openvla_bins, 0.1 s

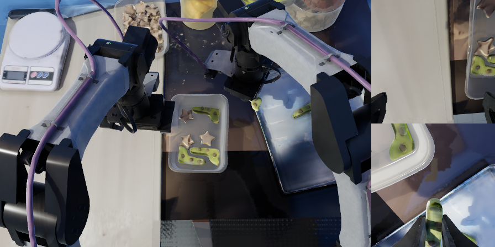R 133 -65 856, 9 42 90, 48 -81 33, 14. L -90 8 825, 7 44 90, 99 7 -12, 89. Camera 860, -8 -40 -91

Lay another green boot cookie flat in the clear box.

117 131 127 128 126 124 33 119 129 128 127 128 129 255
